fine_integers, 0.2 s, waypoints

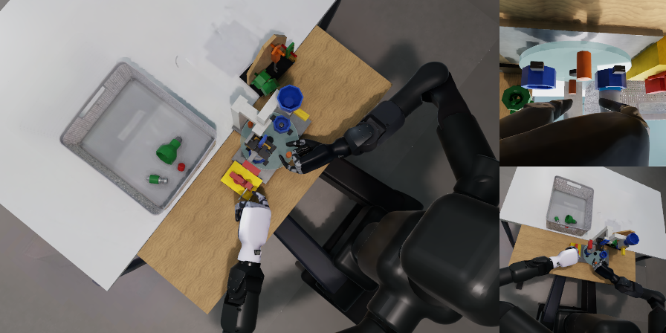R 382 -60 89, 82 10 -56, -12 99 1, 30, tips -31 95 160, -34 144 176, -32 94 110, -52 98 108, -68 101 103. L 378 111 119, 62 -22 -75, 6 -94 33, 39, tips -6 107 160, -6 169 167, 9 105 109, 27 109 111, 48 115 108. Camera 356 140 1351, 6 -8 -99, -81 -59 0
38212,-6026,8885,-1294,21677,775,3004,-3057,9548,16010,-3448,14417,17604,-3186,9388,11035,-5168,9774,10758,-6765,10115,10302,37820,11138,11937,26751,2454,9235,3891,-636,10662,16042,-559,16898,16711,910,10547,10903,2734,10946,11084,4781,11525,10810

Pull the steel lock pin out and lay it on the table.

38217,-6035,8820,-1340,21656,813,3531,-3054,9612,15986,-3444,14358,17596,-3186,9388,11035,-5168,9774,10758,-6765,10115,10302,37760,9195,11210,27111,1063,12839,3762,-636,10657,16044,-560,16901,16711,910,10547,10903,2734,10946,11084,4778,11524,10797
